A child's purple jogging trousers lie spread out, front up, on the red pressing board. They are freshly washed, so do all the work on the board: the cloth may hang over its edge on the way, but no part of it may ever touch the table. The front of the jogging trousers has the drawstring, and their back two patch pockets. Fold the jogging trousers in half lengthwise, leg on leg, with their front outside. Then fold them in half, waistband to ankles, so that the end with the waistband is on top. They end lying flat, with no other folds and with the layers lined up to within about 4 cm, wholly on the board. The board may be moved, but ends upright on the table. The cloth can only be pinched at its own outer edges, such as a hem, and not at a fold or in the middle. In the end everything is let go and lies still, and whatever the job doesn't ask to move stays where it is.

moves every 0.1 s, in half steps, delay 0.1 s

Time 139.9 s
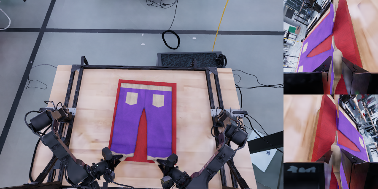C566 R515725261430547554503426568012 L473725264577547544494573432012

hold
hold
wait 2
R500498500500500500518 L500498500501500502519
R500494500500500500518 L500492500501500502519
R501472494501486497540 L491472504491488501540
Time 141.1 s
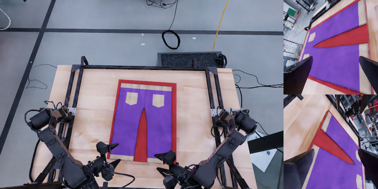C566 R509707260421552532477427564078 L470707275564555553513561422079

R443428520501474494500 L505428577486478500500
R440428522501476494500 L507430580487480499500
R465458512501488497500 L504458548493490500500
R491486504 L501486516
hold
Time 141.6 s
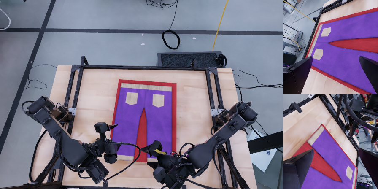C566 R499697263419555522468428562079 L471696287559559556522555419079

hold
hold
L502504506498496501500
L508512521494490502500
L515522546488480504500
L517536571481468508500
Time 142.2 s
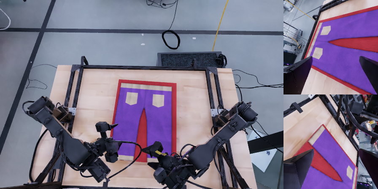C566 R500697263419555522468428561079 L472698291554562558526552419079

L518544590474458508500
L516552603470452509500
L511556614466446507500
L502558623463440503500
L493558624462436502500
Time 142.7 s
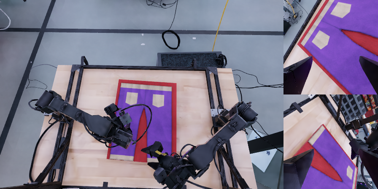C566 R500697263419555522468428561079 L475713321520581554563531429079

L485556622461436500500
L477552618461436496500
L473548611462436495500
L468542600464440493500
L468534588468446493500
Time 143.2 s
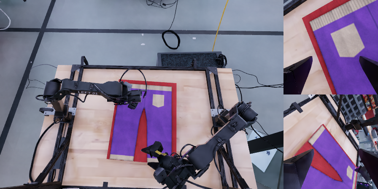C566 R500697263419555522468428561079 L469724347500594533593512464079

L469530575474452491500
L472522558479460490500
L476516543484470494500
L487508524491482497500
L494504509497494499500
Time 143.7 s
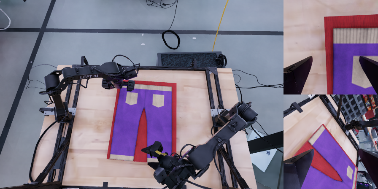C566 R500697263419555522468428561079 L463729360498599516600503493079

hold
hold
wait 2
R496502501499498498500
R484510499501494494500
R469518494504486488500
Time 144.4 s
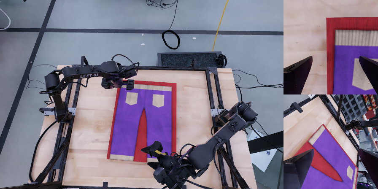C566 R498697264420556521466429562079 L463729360498599516600503494079

R455528492505480482500
R445536494505474479500
R434542497504468478500
R428546499502462479500
R425550504501458480500
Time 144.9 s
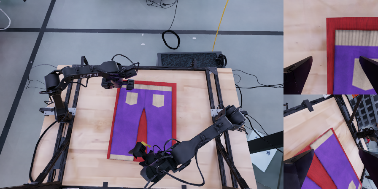C566 R484707263429570505440436548079 L463729360498599516600503494079

R425550508500456483500
R425546515498454487500
R432542521496454491500
R436538527494456495500
R443532530493458500500
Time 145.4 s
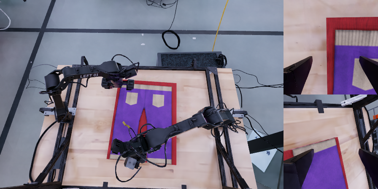C566 R466719267441577476419445523079 L463729360498599516600503494079

R451528531491462504500
R461524532492466506500
R469518526495472506500
R478512520495480506500
R488506511496488505500
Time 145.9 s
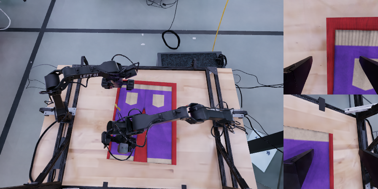C566 R457725275447573456418444505079 L463729360498599516600503494079

R496502505
hold
hold
hold
hold
R498504497500500500487 L503502501500500500483
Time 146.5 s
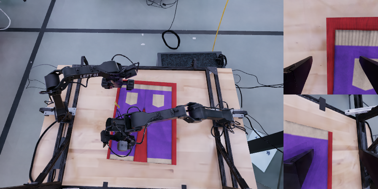C566 R457726276448572454418443505079 L463729360498599516600503494079

R496504498500500500487 L503504501499500498483
R495506496500500500491 L504506502500500500490
R496504498 L503506501
R498506497500502500484 L504506499500502500481
R495508496500502500484 L503506501500502500481
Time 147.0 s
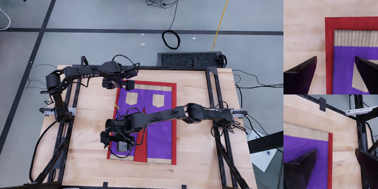C566 R456727274448572454418443505060 L463730361498599516600503494056

R495508496501500502491 L503508501500502500489
R497504495 L502508499
R496506498500500500483 L502508499500502500487
R496508498500502500483 L502508499500502500487
R496508498500502500490 L502508499500502500492
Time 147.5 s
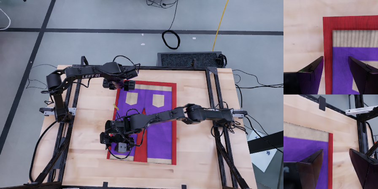C566 R455729274447572454418443505036 L464732361499599516600503492033

R496506498 L502508499
R496506498500500500491 L502506499
R496508498501500502491 L502506499
R496510501500502500494 L500508500
R494506499 L500508500500502500500
